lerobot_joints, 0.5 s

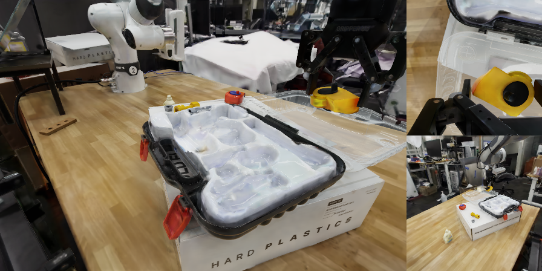R joints -27 29 -2 -98 0 127 -19, 586 -327 214, 0 -2 -100, 20 98 -2, 73. Camera 196 -368 330, 67 55 -50, 64 -77 0
{"j1.pos": -27.4, "j2.pos": 28.7, "j3.pos": -1.6, "j4.pos": -97.7, "j5.pos": 0.1, "j6.pos": 127.1, "j7.pos": -18.7, "grip.pos": 86}

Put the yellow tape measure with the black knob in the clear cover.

{"j1.pos": -28.6, "j2.pos": 36.6, "j3.pos": -0.9, "j4.pos": -91.6, "j5.pos": 1.0, "j6.pos": 128.3, "j7.pos": -21.8, "grip.pos": 39}
